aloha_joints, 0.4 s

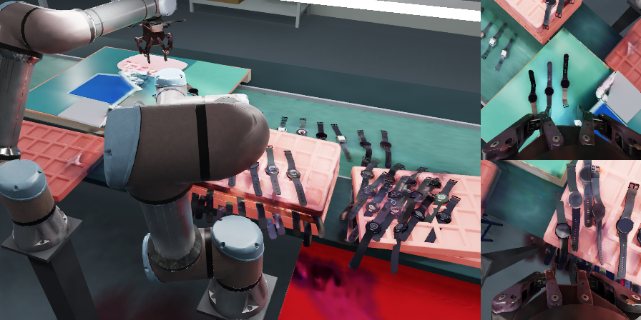R joints 117 -108 133 -115 -90 183, 231 -42 164, 0 0 -100, 41 -91 0, 40. L joints 79 -57 59 -92 -90 -52, 736 298 258, 0 0 -100, -67 75 0, 60. Camera -601 -525 940, 75 27 -61, 34 -94 0
[1.379, -0.989, 1.034, -1.610, -1.576, -0.908, 0.68, 2.035, -1.892, 2.315, -2.001, -1.572, 3.190, 0.46]

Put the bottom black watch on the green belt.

[1.379, -0.989, 1.034, -1.610, -1.576, -0.908, 0.68, 2.041, -1.817, 2.388, -2.146, -1.572, 3.212, 0.46]
